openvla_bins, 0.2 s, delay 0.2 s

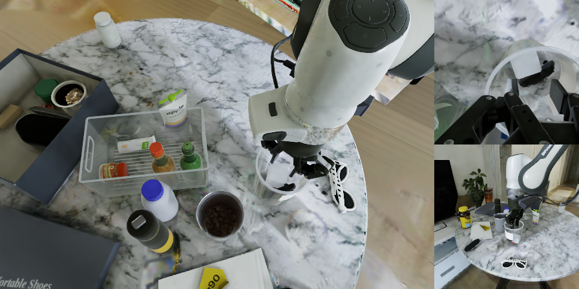R 133 40 548, 0 45 89, 76 58 -29, 42. Camera 630, 0 -46 -89

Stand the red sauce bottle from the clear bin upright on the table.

108 115 104 128 130 132 121
